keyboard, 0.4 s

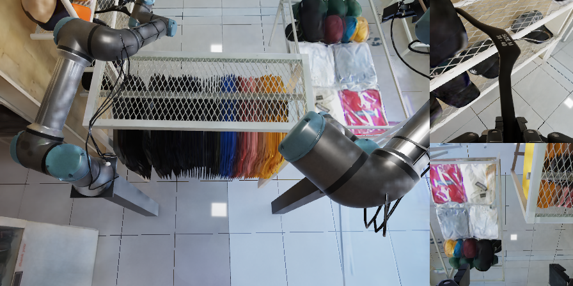R 557 646 642, 0 88 47, -100 0 1, 87. L -419 1184 1184, -38 83 41, 65 -8 76, 18. Camera 1338, 0 94 35, 100 0 0

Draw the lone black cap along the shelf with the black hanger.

L> r3 s61 x18
